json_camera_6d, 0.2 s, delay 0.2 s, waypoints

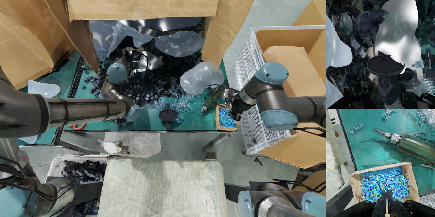R 332 26 698, 4 42 91, 30 -87 39, 5. L -208 -288 850, -6 -48 88, 3 88 48, 47. Camera 742, -4 -42 -91
{"right": {"position": [0.332, 0.026, 0.698], "rotation": [-0.954, -0.257, 0.157, 0.299, -0.870, 0.392], "gripper": 0.005}, "left": {"position": [-0.208, -0.288, 0.850], "rotation": [0.997, -0.061, 0.038, 0.035, 0.875, 0.482], "gripper": 0.047}}

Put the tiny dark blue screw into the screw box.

{"right": {"position": [0.334, 0.041, 0.727], "rotation": [-0.954, -0.253, 0.161, 0.297, -0.872, 0.390], "gripper": 0.000}, "left": {"position": [-0.210, -0.298, 0.867], "rotation": [0.998, -0.056, 0.040, 0.029, 0.875, 0.483], "gripper": 0.048}}
